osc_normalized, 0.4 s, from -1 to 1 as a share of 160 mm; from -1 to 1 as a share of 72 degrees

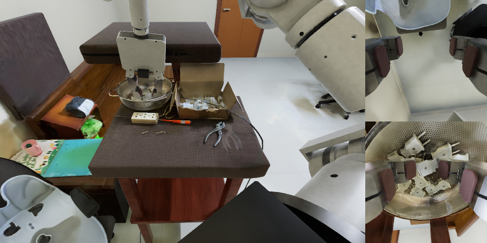R 693 -285 56, 27 -6 -96, 55 83 10, 42. L 443 441 -26, -6 -1 -100, -65 -76 5, 102. Base. Head -35 40. Camera 48 -35 475, 63 -43 -65, -57 -82 0

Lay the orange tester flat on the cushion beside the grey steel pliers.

[0.000, -0.005, -0.003, 0.000, 0.001, -0.006, -0.26, 0.000, 0.000, 0.000, 0.000, 0.000, 0.000, -1.00, 0.000, 0.000, 0.000, 0.000, 0.000]
